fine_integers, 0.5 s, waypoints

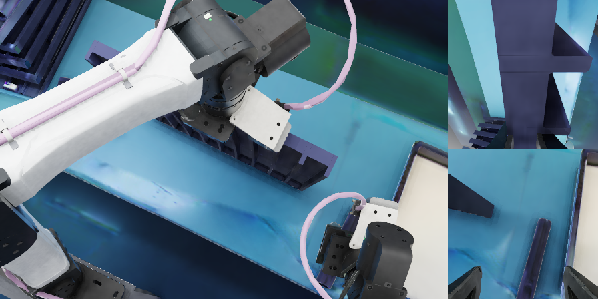R 268 -165 192, 62 14 -77, 21 -98 -1, 63. L 312 97 352, 20 11 -97, -98 4 -20, 12. Camera 65 -25 959, 30 14 -94, 43 -90 0
26756,-16516,19237,-28660,-2944,-10323,6318,31190,9703,35154,-20360,20919,-934,1173

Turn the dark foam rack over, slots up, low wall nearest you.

26112,-9756,19239,-27788,-2240,-12799,6408,33859,11491,36330,-21617,21474,1024,0
